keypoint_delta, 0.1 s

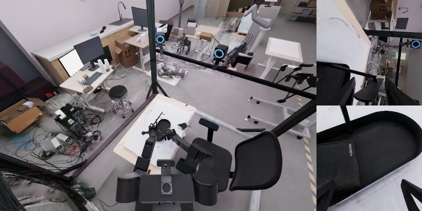R 71 1229 670, -44 62 65, 84 1 55, 99. L -89 1089 678, -14 31 94, -5 -95 31, 43. Camera 1276, -2 75 66, 100 2 0

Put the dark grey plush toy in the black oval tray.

R508488488504499505499501497 L501492480502495502500504499
